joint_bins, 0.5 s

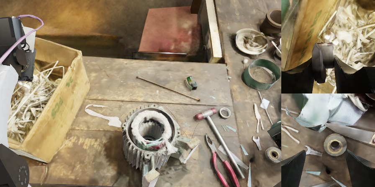R joints -42 92 59 -21 10 19, 275 -498 85, 32 -51 -80, -88 -47 -6, 72. L joints 12 104 101 -52 -18 15, 417 382 214, 47 41 -78, 14 -91 -39, 30. Camera 30 -11 839, 48 0 -88, 4 -100 2

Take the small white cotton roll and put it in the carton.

128 131 122 137 128 128 213 128 127 122 133 128 128 0
